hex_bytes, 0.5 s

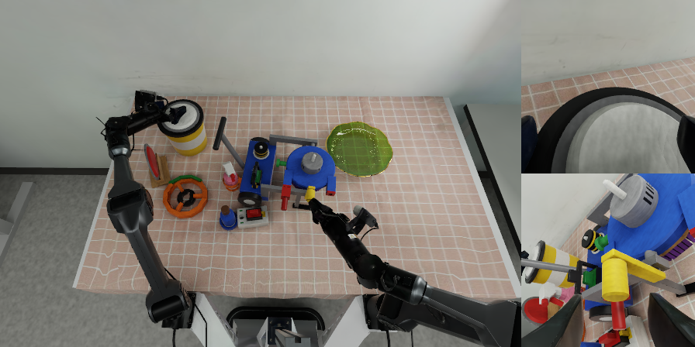R 146 739 286, -36 41 83, 63 77 -11, 45. L -327 761 671, 51 42 75, 86 -23 -46, 101. Camera 947, -2 88 47, 100 2 0

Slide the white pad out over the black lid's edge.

8008008008008008008B97A88968088027FD7F8018
